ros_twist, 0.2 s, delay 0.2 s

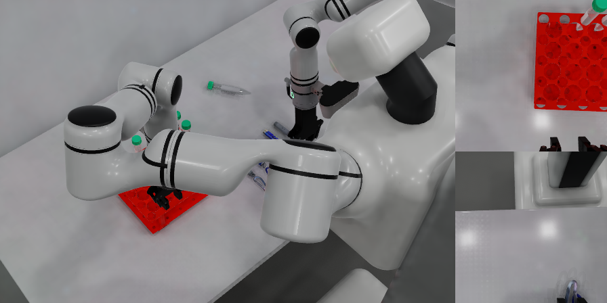R 256 -149 35, -16 2 -99, 9 100 1, 17. L 311 207 137, 0 -1 -100, 0 -100 1, 27. Camera -217 565 1118, 43 -42 -80, -70 -72 0

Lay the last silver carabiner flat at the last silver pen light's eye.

right_twist: {linear: {x: 0.025, y: -0.004, z: -0.033}, angular: {x: 0.00, y: 0.00, z: 0.00}}
right_gripper: {position: 0.000}
left_twist: {linear: {x: 0.000, y: 0.000, z: 0.000}, angular: {x: 0.00, y: 0.00, z: 0.00}}
left_gripper: {position: 0.028}
